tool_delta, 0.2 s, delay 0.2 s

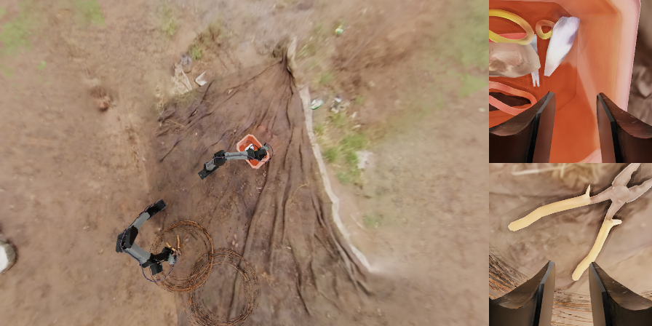R -655 1368 -513, 33 94 -7, -22 1 -98, 27. L 150 1284 320, 48 83 29, 67 -13 -73, 33. Camera 1497, 0 98 20, 100 0 0

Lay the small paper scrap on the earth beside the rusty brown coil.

R500500500500500500501 L492499539485503523501
